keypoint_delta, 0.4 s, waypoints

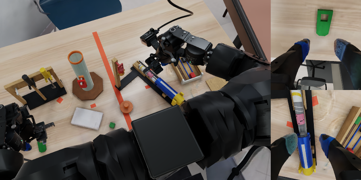R 83 714 421, -10 99 14, 77 -1 64, 35. L -319 755 152, 4 99 -16, 92 3 39, 38. Camera 798, 0 91 42, 100 0 0

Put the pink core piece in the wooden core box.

R472506500505500503493499502 L500500500504500502496500498
